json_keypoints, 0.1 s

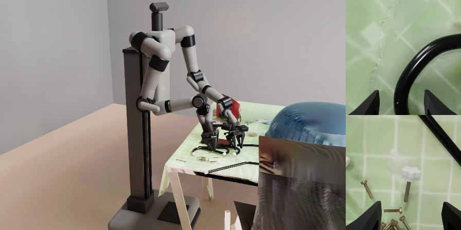R 416 -219 89, 34 1 -94, 4 -100 0, 49. L 503 -34 19, 33 -34 -88, -72 -69 -1, 37. Base. Camera 741 -1722 813, -32 88 -34, 94 34 0
{"right": {"points": [375.1, -220.8, 201.3, 414.6, -184.7, 88.4, 417.4, -254.0, 88.6]}, "left": {"points": [463.0, 7.0, 124.6, 482.5, -53.3, 18.8, 523.7, -13.9, 19.3]}, "base": [0.0, 0.0, 0.000]}

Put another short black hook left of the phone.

{"right": {"points": [375.1, -220.9, 201.4, 414.7, -184.0, 88.6, 417.4, -254.8, 88.6]}, "left": {"points": [462.9, 6.8, 124.1, 494.8, -41.3, 18.4, 509.3, -27.5, 18.4]}}
